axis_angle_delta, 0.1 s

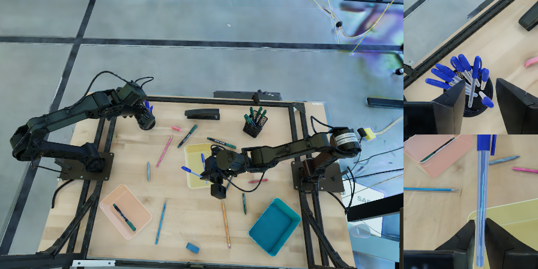R -60 -10 149, -9 75 -66, 99 0 -14, 7. L 206 257 189, 53 -23 -82, -61 -77 -18, 27. Camera -298 -6 1039, 42 1 -91, 5 -100 1

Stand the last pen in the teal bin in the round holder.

right position: 4.1 1.3 1.8; rotation: 0.81 -0.58 -0.10 9.2; gripper: 0.0
left position: 0.0 0.0 0.0; rotation: 0.95 0.00 0.30 0.1; gripper: 2.6
